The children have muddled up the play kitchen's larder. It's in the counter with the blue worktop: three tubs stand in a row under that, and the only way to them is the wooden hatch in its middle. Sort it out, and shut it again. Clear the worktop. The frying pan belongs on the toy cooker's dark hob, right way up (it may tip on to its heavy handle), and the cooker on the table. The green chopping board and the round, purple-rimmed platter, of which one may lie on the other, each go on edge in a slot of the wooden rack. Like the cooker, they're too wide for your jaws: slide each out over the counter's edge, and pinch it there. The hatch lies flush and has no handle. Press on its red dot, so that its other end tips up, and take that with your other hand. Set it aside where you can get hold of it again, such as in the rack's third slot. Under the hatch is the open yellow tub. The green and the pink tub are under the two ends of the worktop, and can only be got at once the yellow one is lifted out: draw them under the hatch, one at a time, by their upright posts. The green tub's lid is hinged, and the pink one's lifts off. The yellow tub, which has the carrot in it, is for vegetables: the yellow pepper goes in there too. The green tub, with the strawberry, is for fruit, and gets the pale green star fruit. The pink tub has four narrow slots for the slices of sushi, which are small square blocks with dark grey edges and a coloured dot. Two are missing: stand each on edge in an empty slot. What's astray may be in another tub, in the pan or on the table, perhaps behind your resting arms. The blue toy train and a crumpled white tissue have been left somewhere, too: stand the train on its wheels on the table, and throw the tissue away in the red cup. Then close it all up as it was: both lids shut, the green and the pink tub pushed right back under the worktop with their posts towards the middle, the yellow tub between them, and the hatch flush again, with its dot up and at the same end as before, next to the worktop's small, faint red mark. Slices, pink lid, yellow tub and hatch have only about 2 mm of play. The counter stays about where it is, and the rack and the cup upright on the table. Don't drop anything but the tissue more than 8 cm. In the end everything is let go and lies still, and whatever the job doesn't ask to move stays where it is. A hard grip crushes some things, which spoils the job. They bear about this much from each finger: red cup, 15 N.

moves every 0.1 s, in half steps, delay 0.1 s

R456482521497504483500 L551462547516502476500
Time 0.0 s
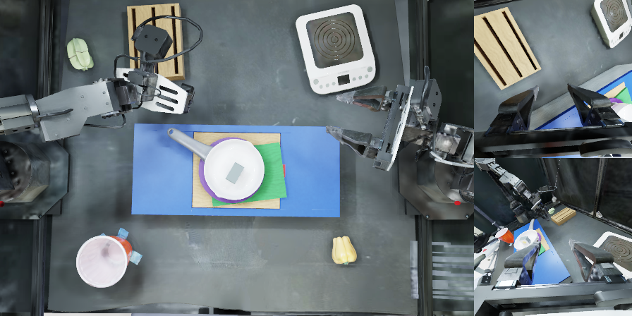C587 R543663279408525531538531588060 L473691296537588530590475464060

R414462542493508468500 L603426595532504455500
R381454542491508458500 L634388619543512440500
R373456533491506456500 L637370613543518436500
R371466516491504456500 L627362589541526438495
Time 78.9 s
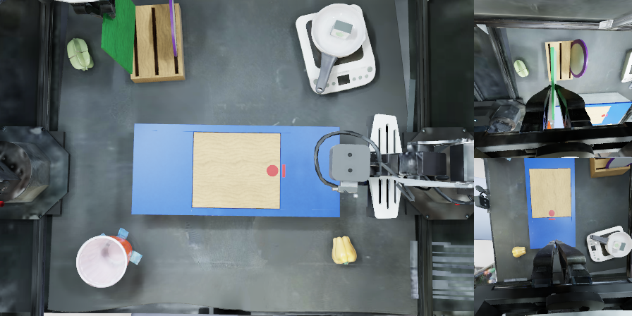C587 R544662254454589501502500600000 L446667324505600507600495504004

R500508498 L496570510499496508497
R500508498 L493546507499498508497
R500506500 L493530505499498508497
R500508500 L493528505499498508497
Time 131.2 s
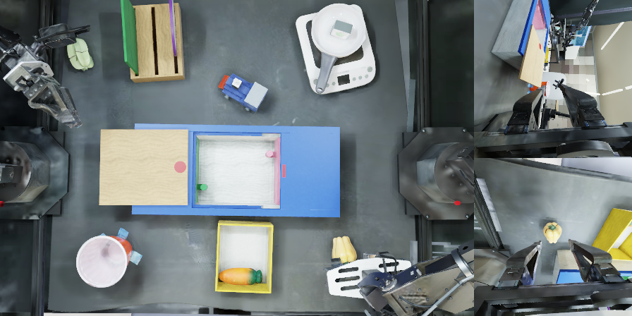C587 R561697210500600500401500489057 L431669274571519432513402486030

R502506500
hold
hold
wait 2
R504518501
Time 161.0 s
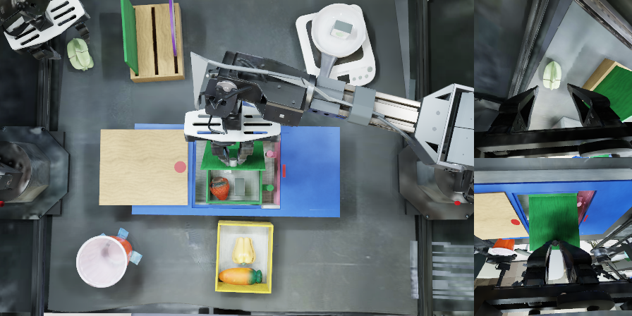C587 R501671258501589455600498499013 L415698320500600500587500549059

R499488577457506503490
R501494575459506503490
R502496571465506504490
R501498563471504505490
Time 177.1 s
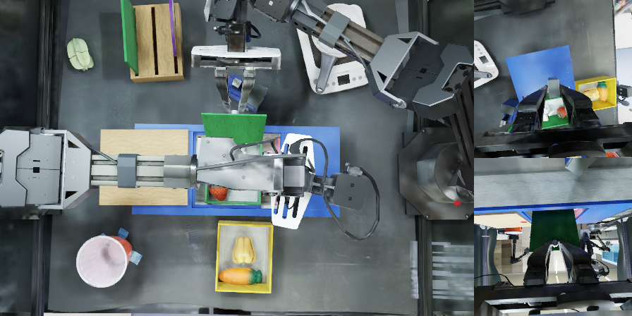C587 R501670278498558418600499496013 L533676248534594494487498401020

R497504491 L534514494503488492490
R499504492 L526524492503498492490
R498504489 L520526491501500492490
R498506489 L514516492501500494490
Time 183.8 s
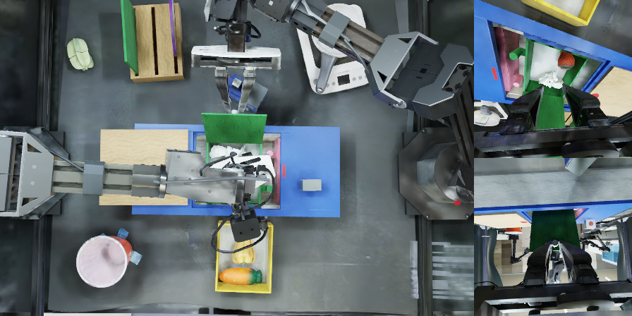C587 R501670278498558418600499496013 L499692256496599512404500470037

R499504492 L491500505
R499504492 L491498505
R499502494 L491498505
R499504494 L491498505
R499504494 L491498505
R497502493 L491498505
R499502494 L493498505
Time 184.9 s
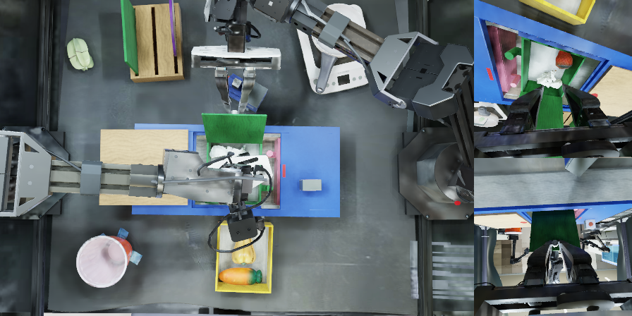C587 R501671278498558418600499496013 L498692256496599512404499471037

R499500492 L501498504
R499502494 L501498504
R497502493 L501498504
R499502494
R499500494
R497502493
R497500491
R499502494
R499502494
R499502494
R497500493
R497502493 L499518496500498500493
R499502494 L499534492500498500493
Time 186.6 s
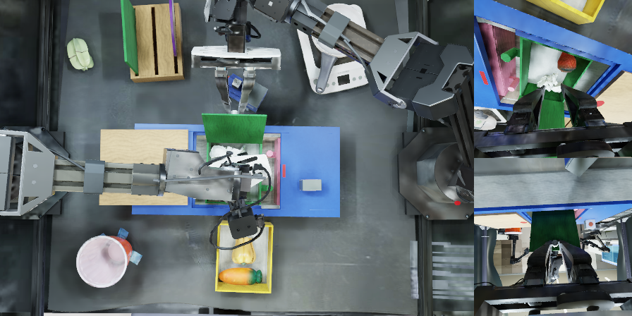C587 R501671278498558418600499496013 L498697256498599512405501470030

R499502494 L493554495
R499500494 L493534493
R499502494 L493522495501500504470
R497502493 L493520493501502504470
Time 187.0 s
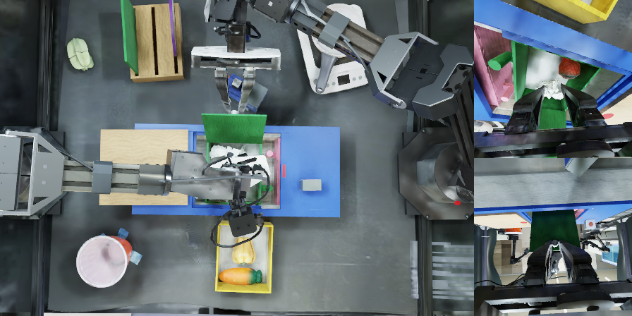C587 R501671278498558418600499496013 L498703256498599512405501470023

R499502496 L495520495501500504485
L493518493499500504495
R499502496 L493518493499500504495
R499500496 L493518493
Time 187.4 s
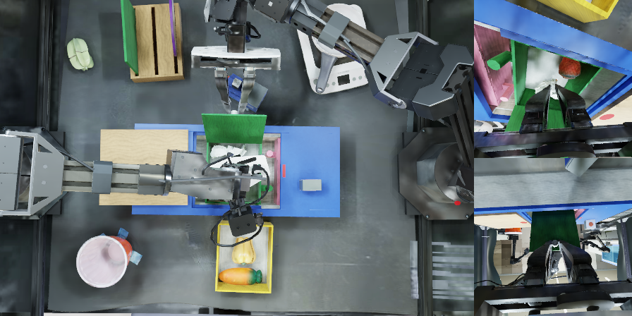C587 R501671278498558418600499496013 L498703257498599512405501470005

L493518493
L497484491
L500452486
L505424483
L510406479
L496396465495494505496
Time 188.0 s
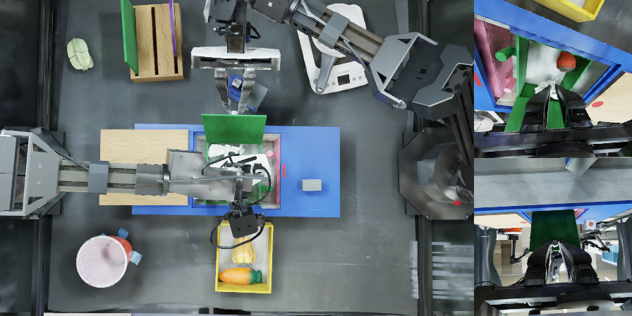C587 R501671278498558418600499497013 L497695257494599512405499469005

L484388453492486511496
L466390439489480516496
L455400431489476518496
L434426424483466528496
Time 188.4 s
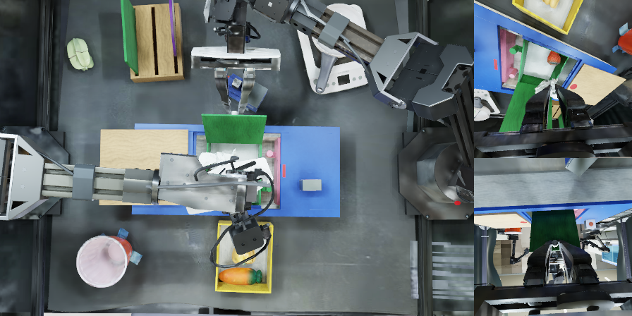C587 R501671277498558418600499497013 L493677250486599507409490459005

L418448413480456535496
L404472410477452539496
L396482407475450540496
L387492403474452542496
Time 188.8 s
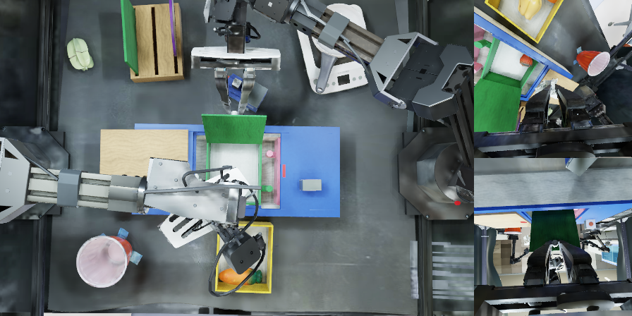C587 R501670277498558418600499497013 L479669237467594489429467438005

L386496405474452544496
L385496405474450544496
L387498403474450544496
L390500406472450544496
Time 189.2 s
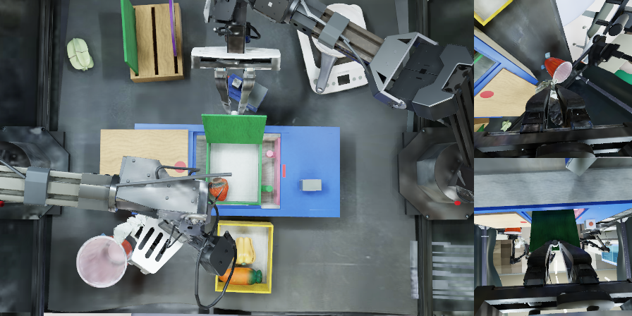C587 R501670277498558418600499497013 L460667223453580462464443426005

L392502408472450544497
L419524431480464533497
L445544452488480520497
L470564473494492511497
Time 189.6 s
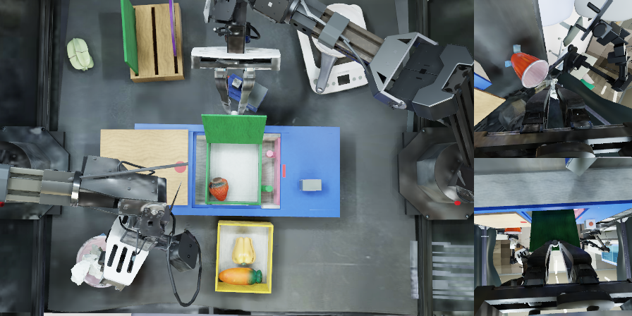C587 R501670277498558418600499497013 L445669210452563439496430429005

L485576483497498508497
L492556490497500508497
L492534490499502508497
L491516492499502508497
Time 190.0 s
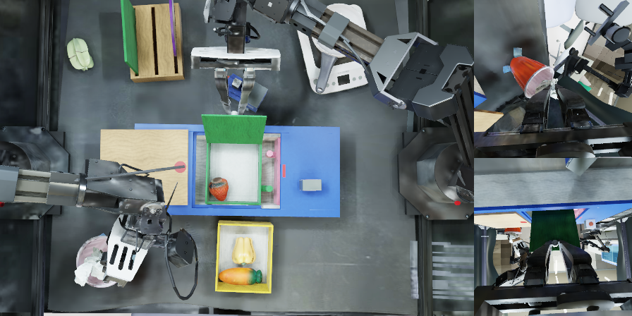C587 R501670277498558418600499497013 L443677208453562437499429430005

L491514492499502508496
L491514492499502508497
L491512492499502508497
L493512493499502508497
L491512492499502508497
L491512492499502508497
L491512492499502508497
L493512493499502508497
L491512492499502508497
L493512493499502508497
L493512493499502508497
L493512493499502508497
L493512493499502508497
L493512493499502508497
L493514493499502508497
L493512493499502508497
L493512493499502508497
L493512493499502508497
L493512493499502508497
L493512493499502506497
L493512493499502508497
L493512493499502508497
L493514493499502508497
L497516491499502506497
L495516493499502508531
L495514491499502508531
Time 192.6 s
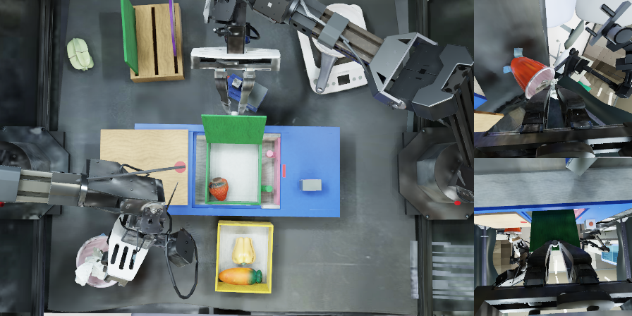C587 R501671277498558418600499497013 L443678208453562437500429430009

L495512493497502508521
L495512493499502506500
L495510493499502506500
L495510493499502506500
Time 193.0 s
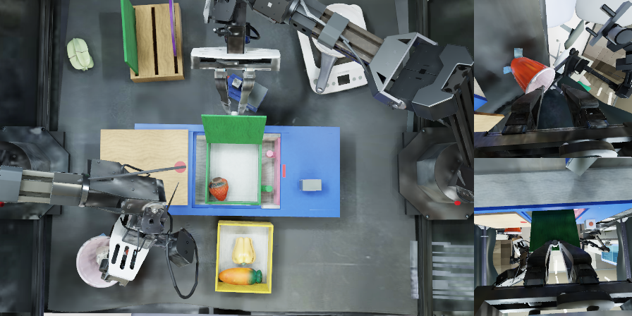C587 R501671277498558418600499497013 L443678208453562437500428430034

L495510493499502506500
L499478504499502506500
L505446517499502506500
L496446558503514496500
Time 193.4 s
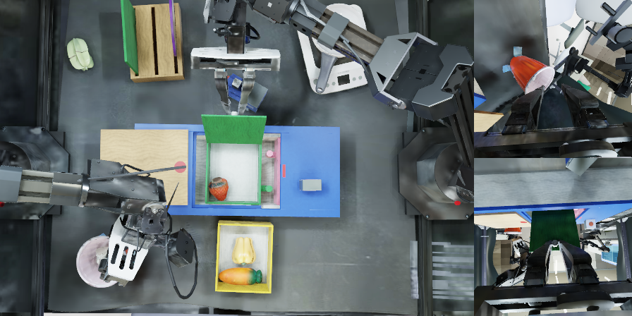C587 R501671277498558418600499497013 L443676209452561437500429430034

L486464595509524485500
L477490620512532478506
L470504629514536476506
L465514634516536478506
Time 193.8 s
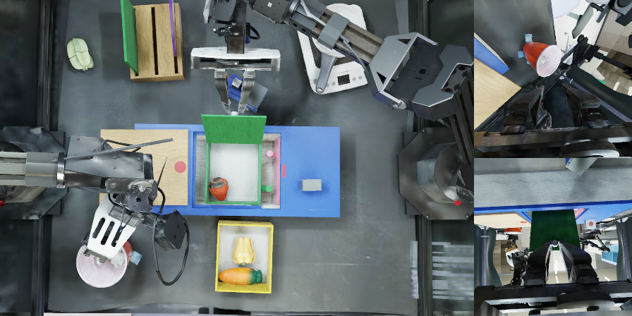C587 R501671277498558418600499497013 L440670225451570449480434428038

L458522637518536481500
L456528637518536481500
L456530637516536480500
L456532637516534480506
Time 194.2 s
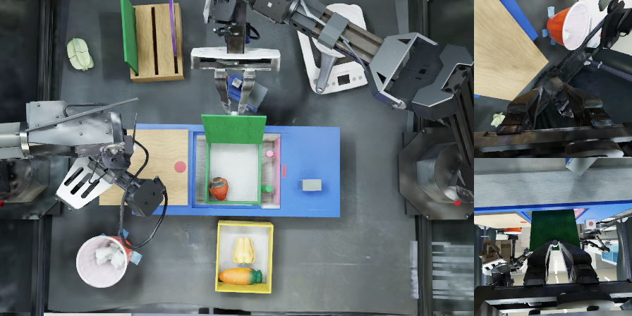C587 R501671277498558418600499497013 L433672250455583468452447430042

L456534635516534480506
L458538635518534481506
L458538635518534481500
L458542635515534482500
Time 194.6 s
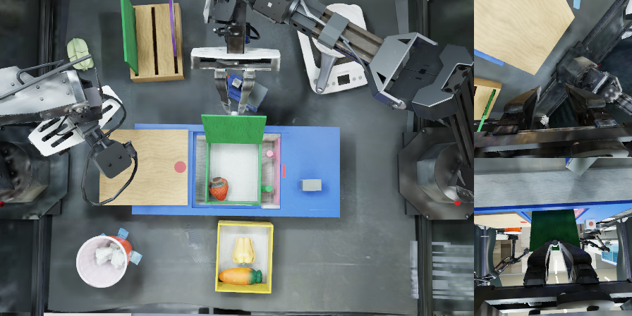C587 R501671277498558418600499497013 L427676274466593487430465438049

L458546635513534482500
L459550633514534480506
L457552633514534480506
L459558631514534478506
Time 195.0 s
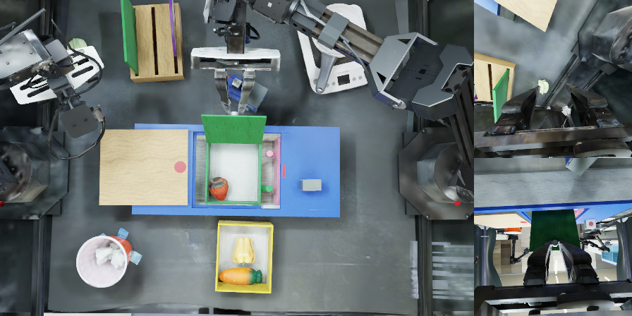C587 R501671277498558418600499497013 L420682298480598503413484454054

L460564627512532478500
L470580590506522487500
L479594553501510494500
L495572517496506499500
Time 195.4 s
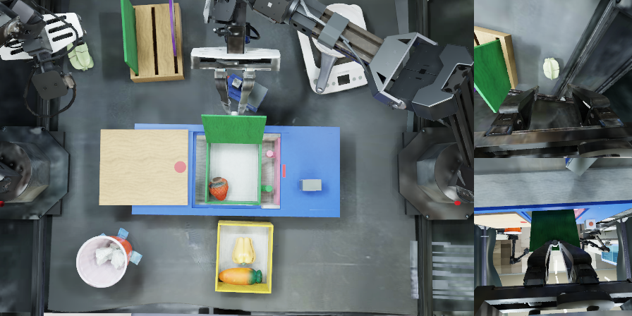C587 R501671277498558418600499497013 L414691320495598516405500470058

L498544502494502501500
L497528493491500503500
L497524491491500503500
L496524489491500503500
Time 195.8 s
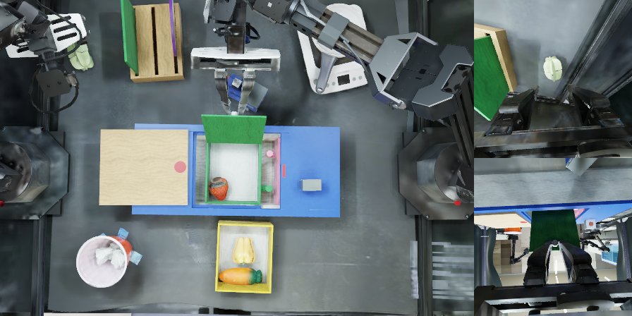C587 R501671277498558418600499497013 L414695322496598518404502472058

L495524491491500503500
L495522491491500505500
L495522491493498505500
L495522491491498505500
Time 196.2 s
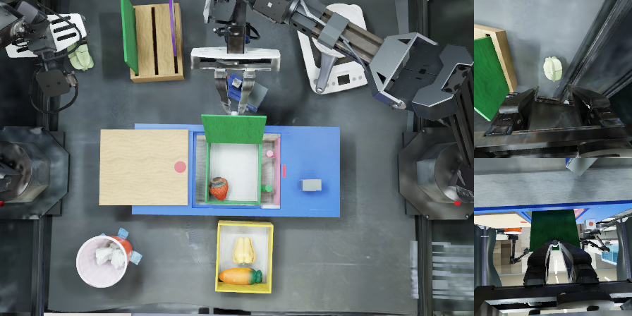C587 R501671277498558418600499497013 L414695322497598517404502472058

L498522489491500505500
L497522491493500503500
L497522491493498503500
L497522491493498503500
L498522489491500505500
L497520491491500505500
L496522489491500505500
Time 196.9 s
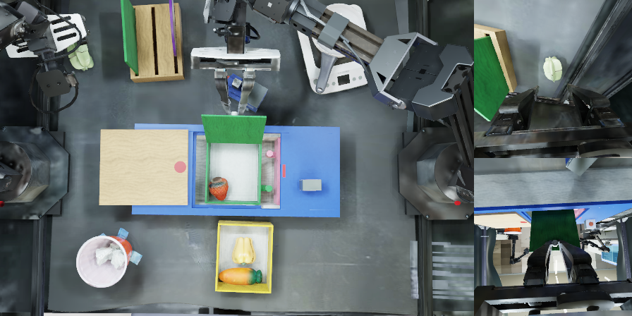C587 R501671277498558418600499497013 L414696322497598517404502472058

L497520491493500503500
L497520491493498503500
L497520491493498503500
L497520491493500503500
L497520491493500503500
L497522491493500503500
L497520491493500503500
L495520491493498505500
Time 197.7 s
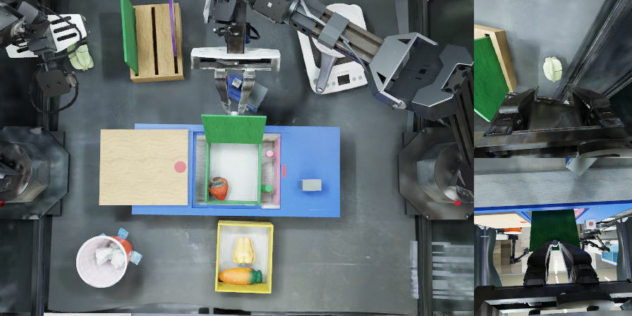C587 R501671277498558418600499497013 L414696322497598517404502472058

L495520491491498505500
L497538483491494505500
L500556476491488503500
L500568476493490503500
L502572478493496505500
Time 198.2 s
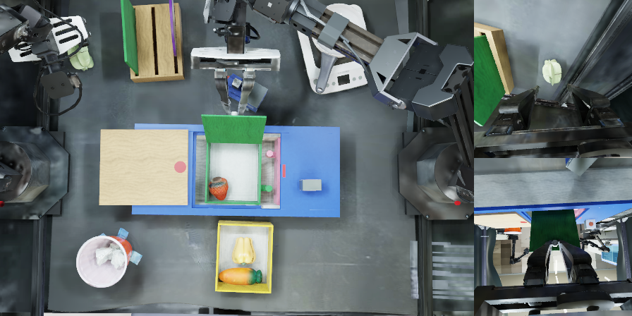C587 R501671277498558418600499497013 L413699321496599517406502467058

L501572482493500505500
L501572484491502505500
L498554486491500503500
L499538484493500505500
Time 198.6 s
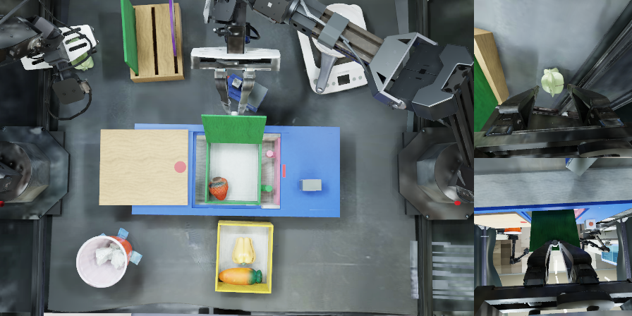C587 R501671277498558418600499497013 L414708320496599517406502466058

L496526485493500505495
L497522483493502505495
L497524483491502505492
L499522484491502505492
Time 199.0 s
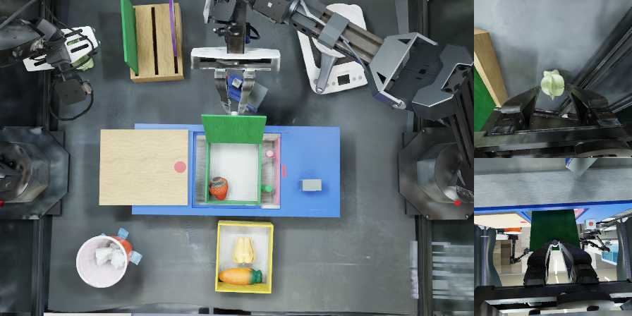C587 R501671277498558418600499497013 L414709320496598517406502465053

L498522486491500505492
L499522484491502505492
L498520486493500503492
L498520486493500503492
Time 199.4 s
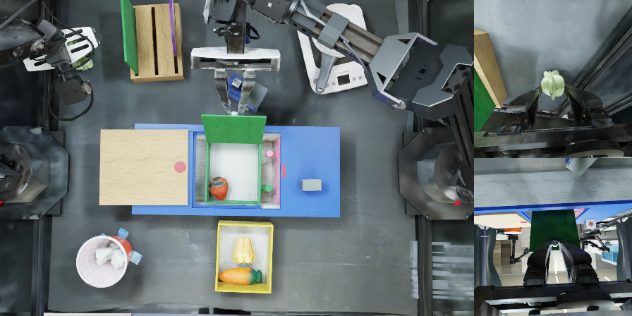C587 R501671277498558418600499497013 L414709320496599517406502466042

L498518486493502503492
L498520486493502505492
L498520486493500505495
L498520486493500503495
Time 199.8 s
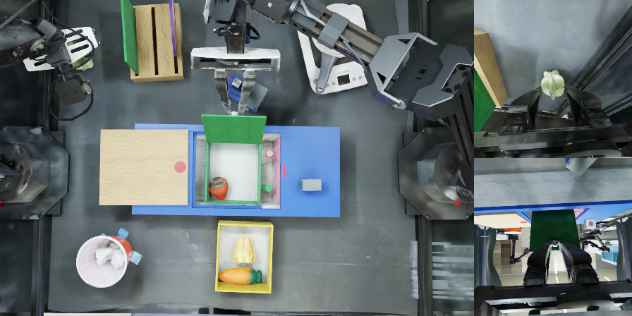C587 R501671277498558418600499497013 L414709320496598517406502466039

L500480490493500503506
L501440492493500503500
L506414491493500503500
L512408488
